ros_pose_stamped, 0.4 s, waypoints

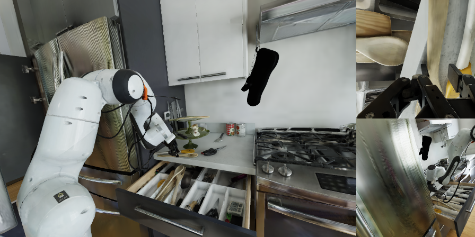R 696 48 22, 47 -16 -87, 87 26 42, 30. Camera -130 -414 431, 87 46 -17, 45 -89 -9
pose: {position: {x: 0.6956, y: 0.0477, z: 0.0218}, orientation: {x: 0.603, y: 0.755, z: 0.087, w: 0.241}}
gripper: {position: 0.0301}

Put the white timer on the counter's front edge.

pose: {position: {x: 0.6838, y: 0.0464, z: 0.0368}, orientation: {x: 0.604, y: 0.756, z: 0.086, w: 0.239}}
gripper: {position: 0.0298}
